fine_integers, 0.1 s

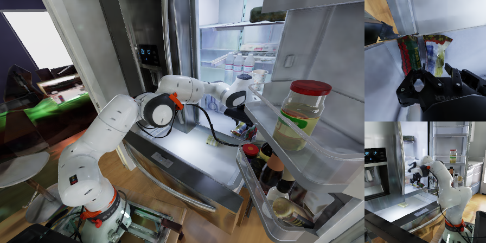R 647 -517 287, 19 -10 -98, 46 89 0, 66. Camera -153 -471 863, 75 34 -57, 35 -93 -9
64707,-51734,28650,6996,28480,-779,6634

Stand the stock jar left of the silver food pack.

61916,-49003,34057,7787,28030,-1097,6616
